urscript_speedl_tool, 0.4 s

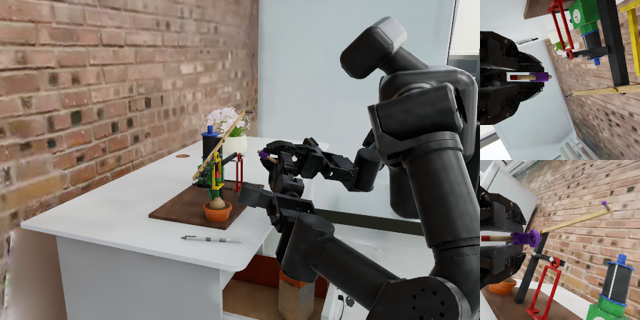R 74 276 1050, -92 -24 -30, -31 93 21, 18. L 103 293 1018, -8 -26 96, 31 -92 -22, 24. Camera 423, 0 27 96, 100 0 0

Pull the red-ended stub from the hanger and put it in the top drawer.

speedl(in_tool([0.000, 0.001, 0.000, 0.00, 0.00, 0.00]), a=5) # right
rq_move(255) # right
speedl(in_tool([0.001, 0.000, 0.001, 0.01, 0.01, 0.00]), a=5) # left
rq_move(255) # left
